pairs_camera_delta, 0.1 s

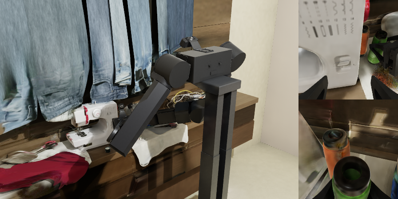R -156 136 2051, -80 14 58, 52 -30 80, 39. L -172 130 1865, -40 3 92, 91 -14 40, 56. Camera 906, 0 -94 -34

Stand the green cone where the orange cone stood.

R: position x=+0 y=+0 z=+0 grip=+19 | L: position x=+0 y=+0 z=+0 grip=+1
